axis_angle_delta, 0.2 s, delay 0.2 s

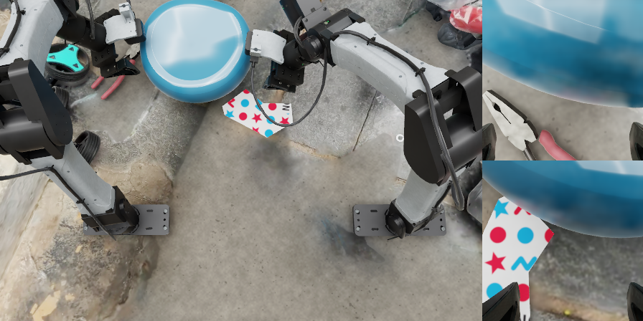R 332 -23 91, 5 51 -86, 99 -11 -1, 74. L 382 296 87, 7 -45 -89, -98 -20 3, 90. Camera 2 6 872, 16 4 -99, 0 -100 -4

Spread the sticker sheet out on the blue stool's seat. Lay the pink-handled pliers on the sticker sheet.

right position: -6.6 0.1 -0.8; rotation: -0.11 0.05 -0.99 14.4; gripper: 5.7
left position: 0.4 3.2 1.0; rotation: 0.39 0.19 0.90 25.2; gripper: 8.6
